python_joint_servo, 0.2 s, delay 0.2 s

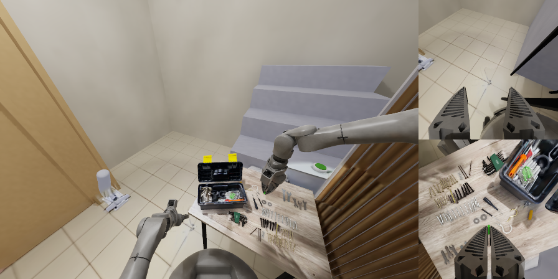R joints 61 -61 -140 -109 2 -4 57, 447 -287 52, 0 0 -100, 77 64 0, 5. L joints 67 0 0 -102 0 55 -1, 438 224 -193, 50 -1 -87, -1 -100 1, 119. Base. Camera 46 23 653, 84 0 -54, 0 -100 0
right.servo_j([1.064, -1.056, -2.451, -1.911, 0.035, -0.073, 0.987])
right.gripper.move(0.005)
left.servo_j([1.171, -0.002, 0.001, -1.782, 0.003, 0.959, -0.014])
left.gripper.move(0.119)
base.move(0.000, 0.000, 0.000)

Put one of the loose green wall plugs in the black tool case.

right.servo_j([1.095, -1.060, -2.445, -1.939, 0.049, -0.090, 1.011])
right.gripper.move(0.000)
left.gripper.move(0.120)
